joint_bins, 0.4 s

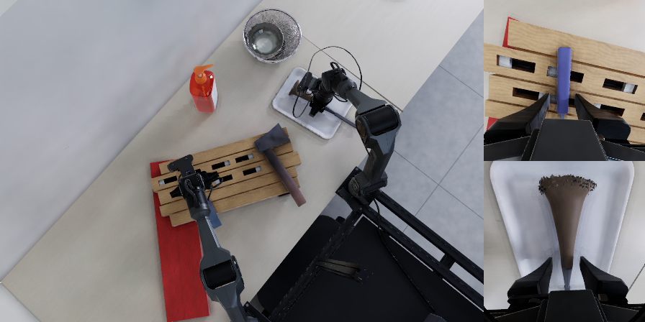R joints -20 110 -62 3 46 -39, 293 -457 32, 0 0 -100, 13 -99 0, 51. L joints -27 127 -107 0 64 -5, 427 61 88, 14 -7 -99, -40 -92 0, 47. Camera 201 88 1340, 13 -15 -98, -76 -65 0

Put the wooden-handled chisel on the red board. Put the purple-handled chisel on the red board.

128 129 127 128 129 128 24 128 129 126 128 131 128 3
